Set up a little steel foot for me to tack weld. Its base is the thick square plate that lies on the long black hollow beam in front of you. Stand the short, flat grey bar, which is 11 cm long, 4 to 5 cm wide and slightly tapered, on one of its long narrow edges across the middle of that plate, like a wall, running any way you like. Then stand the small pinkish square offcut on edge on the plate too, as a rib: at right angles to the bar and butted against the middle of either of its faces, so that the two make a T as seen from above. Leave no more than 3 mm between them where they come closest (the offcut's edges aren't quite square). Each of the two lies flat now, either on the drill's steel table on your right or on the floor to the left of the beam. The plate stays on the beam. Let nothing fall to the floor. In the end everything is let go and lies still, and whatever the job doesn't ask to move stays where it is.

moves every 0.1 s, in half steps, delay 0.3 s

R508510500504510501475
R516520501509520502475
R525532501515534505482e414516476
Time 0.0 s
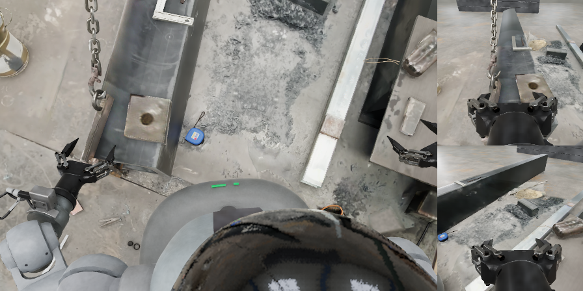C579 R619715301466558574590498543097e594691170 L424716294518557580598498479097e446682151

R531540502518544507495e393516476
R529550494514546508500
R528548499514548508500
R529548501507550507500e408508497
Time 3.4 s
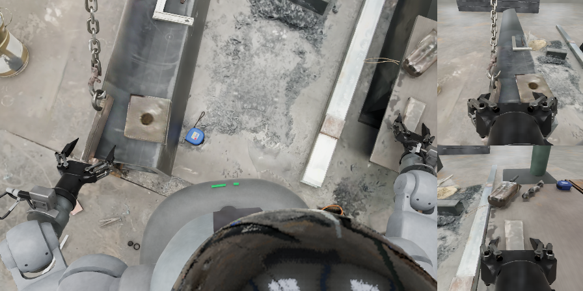C579 R647752316535557574591499458073e594695175 L424716294518557580598498479097e446682151

R502504500
hold
hold
hold
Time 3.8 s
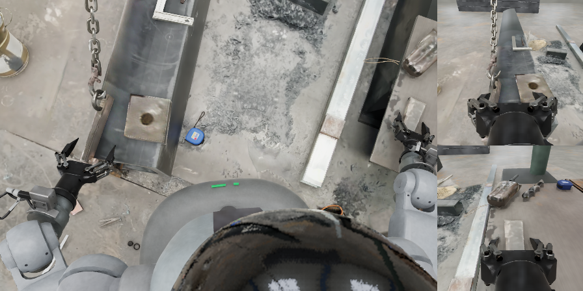C579 R648753317535557574591500458073e597693175 L424716294518557580598498479097e446682151

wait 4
R500502500500500500460 L500500500500500500460
R500502500500500500460 L500500500500500500460
R500502498500500500460 L500500500500500500460
R498502498498500500460 L500500500500500500472
R498502498498500500460 L500500500500500500484
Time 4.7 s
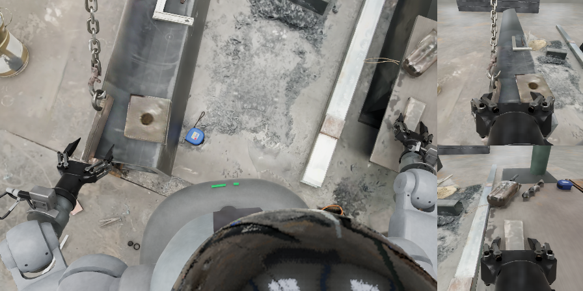C579 R648753317535557574591500458044e597693175 L424716294518557580598498479068e446682151

R500502498500500500460 L500500500500500500493
hold
hold
hold
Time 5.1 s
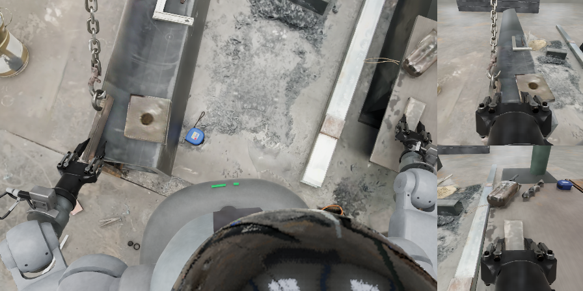C579 R648753317535557574591499458044e597693175 L424716294518557580598498479042e446682151

hold
R500472500 L512494510500502498500
R500440500 L525486522499502494500
R499388506502498500490 L544472538500504492500e448506516
R499340518510498498490e538468486 L554466549500506490500e405484512
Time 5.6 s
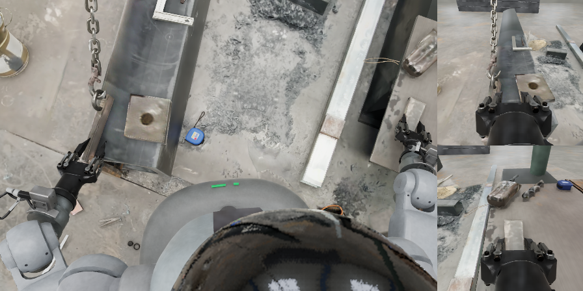C579 R648753317534558574591500458045e597692174 L424717294519557580598497479042e443683151

R464338525518494501490e534462475 L562466547500508490500
R428362526522488506490 L559470543498508490500
R385412524525482513490 L563476541496508491500e357442538
R372440523529482515490e490468461 L565478540496508491500e380460556
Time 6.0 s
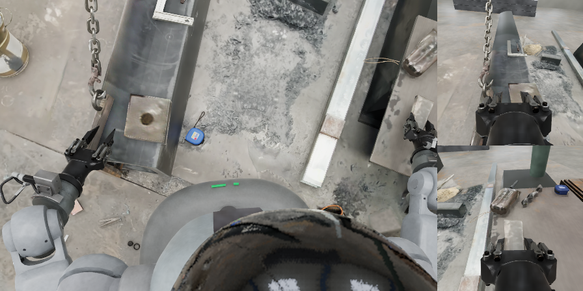C579 R645733315532559574591502459044e599688170 L433710303525555580597490477042e428680156

R359464519528480519490e495466462 L570480535498508490500
R355468518526478519490 L572478535500506490500
R355466520529478521490 L577484528500506488500e453504560
R355468518529480521490 L580488523500508488500e458506559
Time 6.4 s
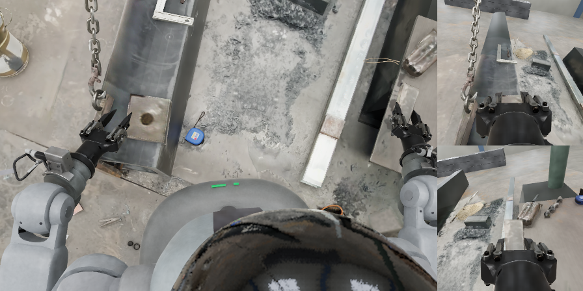C579 R620724318516549586594519472044e597683164 L445705312532555577595482473042e405673164

R357468518527482521490 L580494515499508486500
R355466518527480521490 L582496513499508486500
R355464518529480521490e491512508 L582500511497506486500e476512554
R357466518529480523490e497518515 L581504509497506486500e471506559
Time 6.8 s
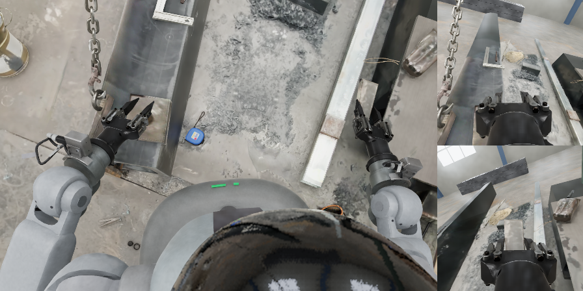C579 R595721320499537593593534487044e594681160 L459703316539552576592475470042e397675175

R356472516527480523490 L581508507498508488500
R357470518529480521490 L581506507498506488500
R358470515529480521490e493540538 L581502509497506486500e498526555
R360468515527480523490e497542547 L583504506499506486500e493518558
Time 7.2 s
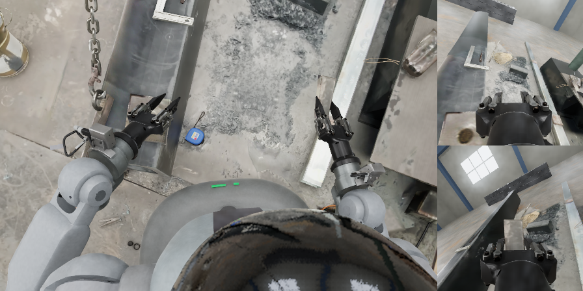C579 R563718323480518596587549509044e590685162 L477703318548548573587465466042e394679186

R358470513527480521490 L577508508498506488500
R358470513527480521490 L581508507498508488500
R378472511524484520490e487546562 L569502509498506490500e511524549
R400474511521486516490e502540563 L558506505498504490500e499510549
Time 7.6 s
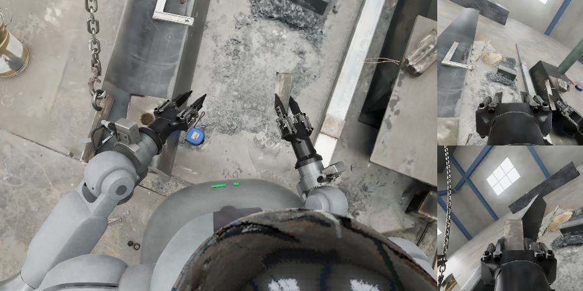C579 R539715325467500595578557527044e588692168 L491703320555545571583457463042e395684195

R432478507514490511490 L538504505499504494500
R454480503512492508490 L525506501
R483478505509498504490e513510524 L511502502e491494518
R495476507507500503490e518504519 L506502501e486490513
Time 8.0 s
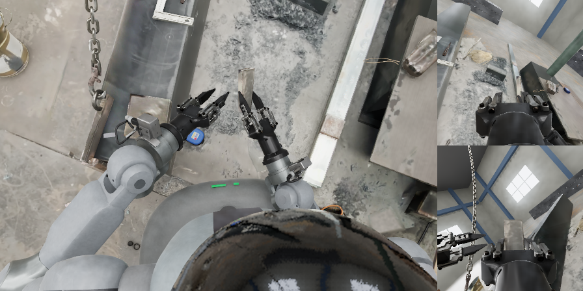C579 R516713326458484589567561542044e585700178 L504703321560541568578451461042e397689204

R503478504
R503478504506500501490
R505476505506502501490
R503476506506502501490
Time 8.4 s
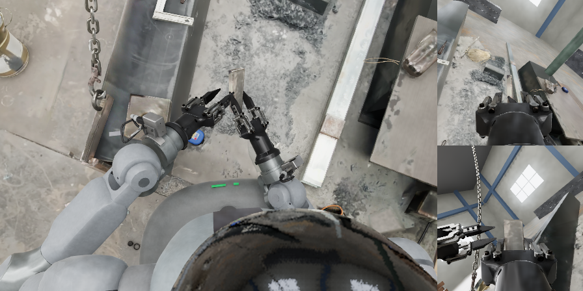C579 R511713326456481588564562545044e586702182 L507703321561541568577450460042e397689207

R503480504
R503488504
R502494502
R500496502
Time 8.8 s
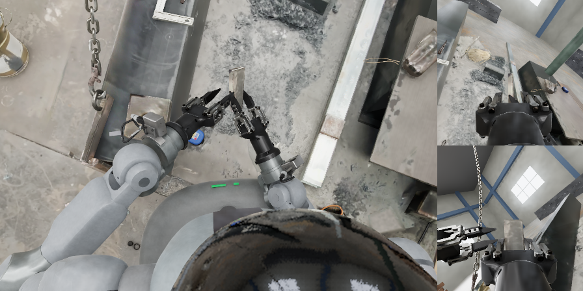C579 R512711326457480588565561546044e586702182 L507704321561541568577450460041e397689207

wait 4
L511502516502500498500
L520502529
L520502531502500500500e507510546
L512502518e489492539
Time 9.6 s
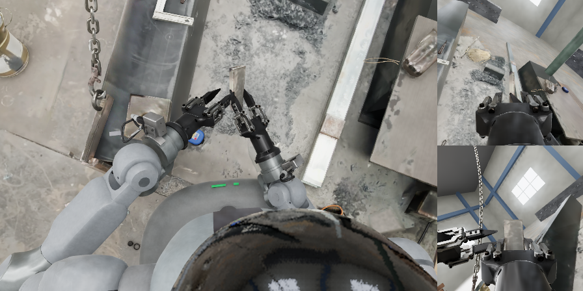C579 R512710327457479588565561546044e586702183 L507704322561541568577450460041e397690208

L511508512
L511510512
L511508514
L509508513e493494526
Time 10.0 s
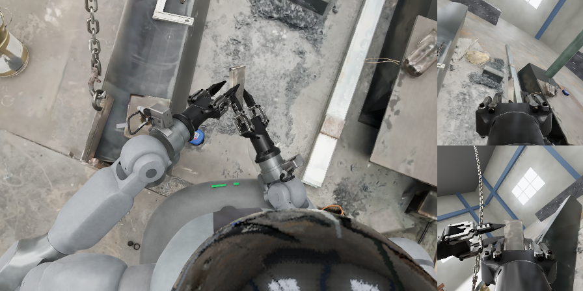C579 R512710327457479588565561546044e586702183 L511704327561540568577450460041e398691215

L508506509e487488527
L505508507
L507506507
L506504509
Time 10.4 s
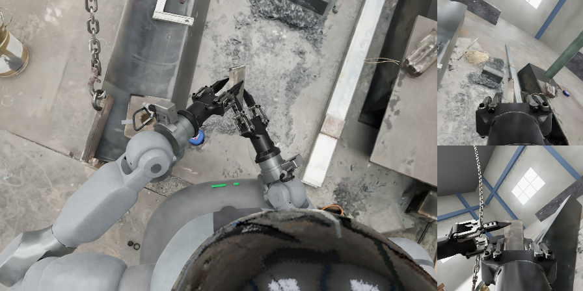C579 R512710327457479588565561546044e586702183 L513705330561539568577450460041e399692219

L505504507e495494517
L503504504e491492514
hold
hold
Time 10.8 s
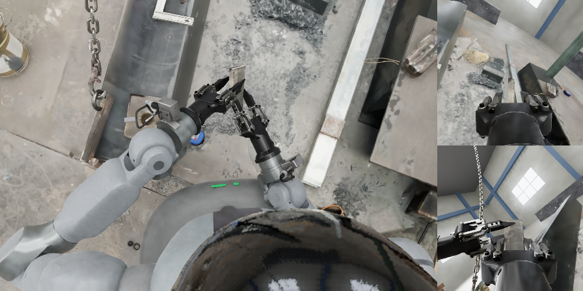C579 R512710327457479588565561546044e586702183 L514706331561539568577450460041e399692221

hold
hold
L498500500500500500460
L500500500500500500460
L500500500500500500470
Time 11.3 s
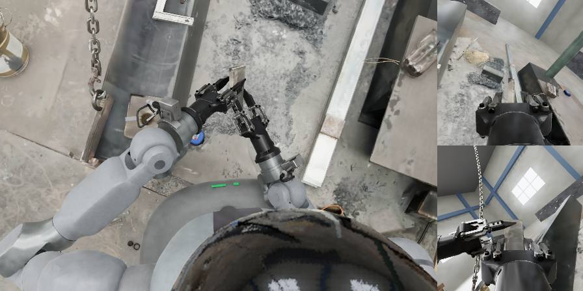C579 R512710327457479588565561546044e586702183 L514706331561540568577450460041e398691223

L500498500500500500487
L500498500500500500487
L500498500500500500487
hold
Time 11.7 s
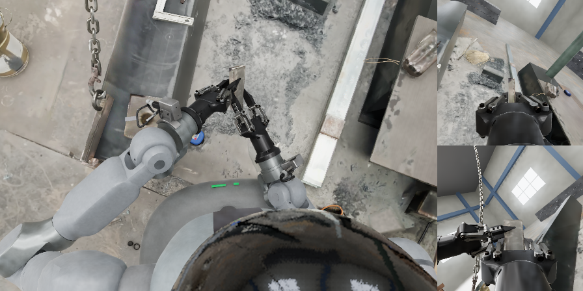C579 R512710327457479588565561546044e586702183 L514706331561540568577450460014e398691223

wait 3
R500500500500500500528
R500500500500500500528
R500502500500500500526
R500510498498500500509 L502496500
R500510498
R500508498
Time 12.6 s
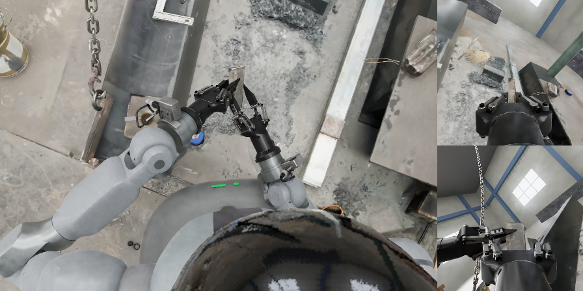C579 R512709327457478588564560547066e586702183 L514707331561541568577451460014e398691223

R502508498
R502506500
R506508489
R510510478
R517512464e537478483 L482490483500498502490
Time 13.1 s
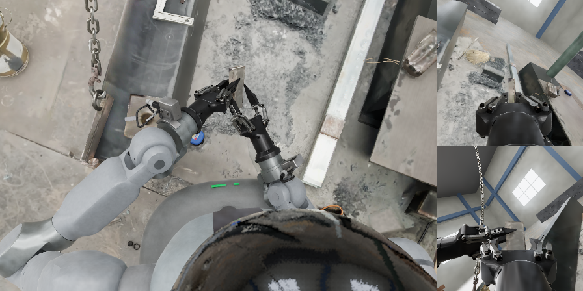C579 R512709327457478588564561547071e586702182 L514707331561540568577450460014e398691222

R524508457e543472479 L465484466498498502490
R523514449 L429488461487496515490e444442482
R520512447 L401498464478492525490e436428498
R523510451 L389500475476490533490
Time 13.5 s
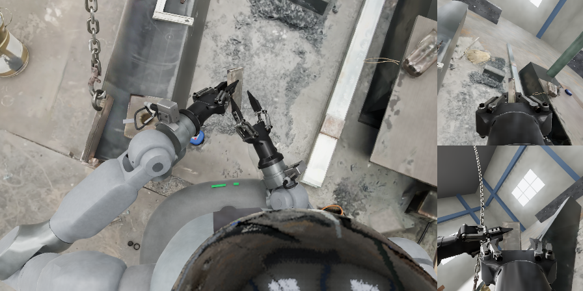C579 R515712321458478588564561546071e590699179 L511706328560542568578451461014e394687221

R525510452 L393504476474490534490
R523510459 L393504482476490533490e457430529
R520508466e491476465 L389508483474490534490e456422535
R514504477e482484469 L386512481472490536490
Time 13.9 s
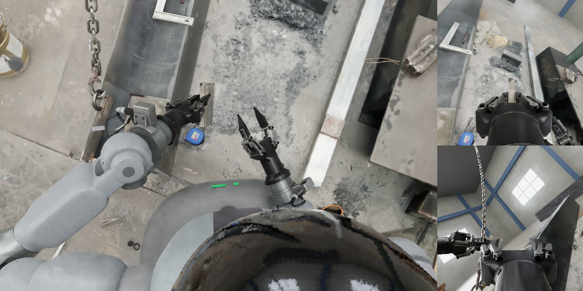C579 R519714312457478588564561546071e594693174 L492709321547563562588460474014e385676220

R512504488 L388514481472490536490
R505500495 L387520483472490536490e480446532
L385526484472490534490e481446530
L413542490481492526490
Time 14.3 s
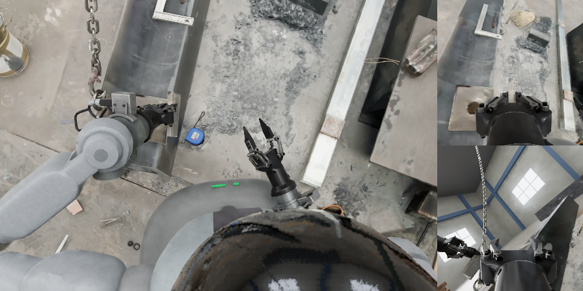C579 R522715305457478588564561546071e594689168 L468712314523586546597480489014e378663227

Re488498492 L445556498489494516490
Re486498491 L477552496493498507490e496488503
L487540498e493478503
L491516504
